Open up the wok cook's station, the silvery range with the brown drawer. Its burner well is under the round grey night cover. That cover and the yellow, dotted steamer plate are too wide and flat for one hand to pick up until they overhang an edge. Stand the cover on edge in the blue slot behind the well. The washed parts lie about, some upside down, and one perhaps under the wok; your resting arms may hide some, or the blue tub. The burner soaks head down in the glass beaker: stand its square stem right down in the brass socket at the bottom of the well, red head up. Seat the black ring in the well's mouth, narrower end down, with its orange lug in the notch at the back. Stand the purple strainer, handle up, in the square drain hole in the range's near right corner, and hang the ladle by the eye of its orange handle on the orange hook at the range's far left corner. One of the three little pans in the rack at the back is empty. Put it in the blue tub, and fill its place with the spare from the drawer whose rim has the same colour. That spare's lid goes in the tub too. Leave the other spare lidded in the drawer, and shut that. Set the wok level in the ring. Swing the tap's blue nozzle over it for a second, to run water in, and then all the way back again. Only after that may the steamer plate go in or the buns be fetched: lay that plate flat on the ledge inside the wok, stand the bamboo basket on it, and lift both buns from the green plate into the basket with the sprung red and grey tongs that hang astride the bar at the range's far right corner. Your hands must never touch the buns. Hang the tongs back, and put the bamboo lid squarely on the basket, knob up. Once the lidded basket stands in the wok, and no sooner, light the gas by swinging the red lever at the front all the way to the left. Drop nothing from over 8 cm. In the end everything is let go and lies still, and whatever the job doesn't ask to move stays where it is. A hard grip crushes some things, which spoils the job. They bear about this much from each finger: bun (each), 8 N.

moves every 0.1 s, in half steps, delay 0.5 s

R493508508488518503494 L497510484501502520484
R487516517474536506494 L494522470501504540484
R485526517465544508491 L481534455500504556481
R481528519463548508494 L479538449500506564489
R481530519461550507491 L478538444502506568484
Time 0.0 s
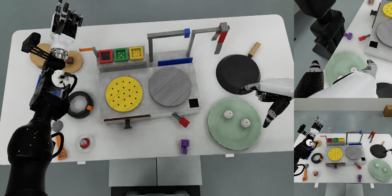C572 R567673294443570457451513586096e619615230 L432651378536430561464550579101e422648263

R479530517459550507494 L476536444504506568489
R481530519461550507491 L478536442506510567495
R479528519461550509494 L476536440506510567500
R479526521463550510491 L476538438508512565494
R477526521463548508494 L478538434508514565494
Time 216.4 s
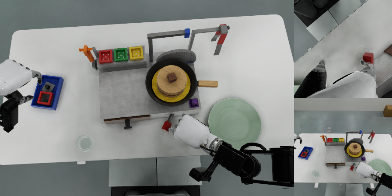C572 R520709280487599511419483557076e608637249 L413664307516599502544491589037e381597219

R496498502
R496498502
R496498502
R496498502
R496498502
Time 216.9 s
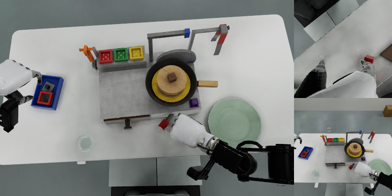C572 R517709281485598511419481555076e608637250 L413664307516599502544491589037e381597219

R496498502
R496498502
R496498502
R496498502
R496498502
R504482500500496506500
R510468497497492512500
R536458506497490516500
R553458516497488518500
R576466529499498508500
R584470530500508500500
R573476521500510498500
R561480518500510498500
R533490512500506498500
R514496507
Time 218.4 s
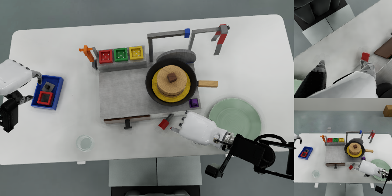C572 R523701281471596505417473548076e614629244 L413664307516599502544491589037e381597219

hold
hold
hold
hold
hold
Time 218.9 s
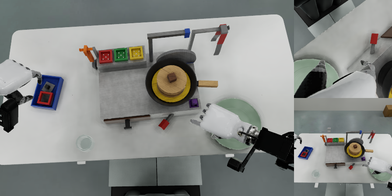C572 R536697284472596505420474553076e618620236 L413664307516599502544491589037e381597219

hold
hold
hold
hold
hold
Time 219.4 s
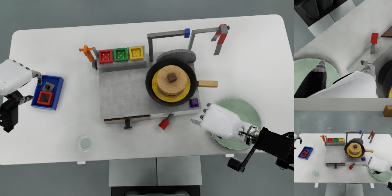C572 R536697285472596506420474553076e618620235 L413664307516599502544491589037e381597219

hold
hold
hold
hold
hold
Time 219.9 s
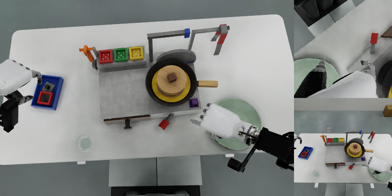C572 R536697284472596506420474553076e618620235 L413664307516599502544491589037e381597219

done
